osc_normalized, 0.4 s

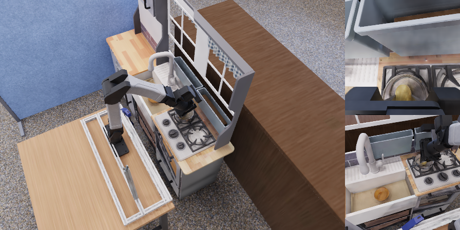R 368 -41 43, 57 14 -81, 0 -99 -17, 29. Camera -66 -733 1209, 27 50 -83, 88 -47 0

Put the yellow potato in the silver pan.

[-0.002, 0.002, 0.001, 0.000, 0.000, 0.000, 0.37]
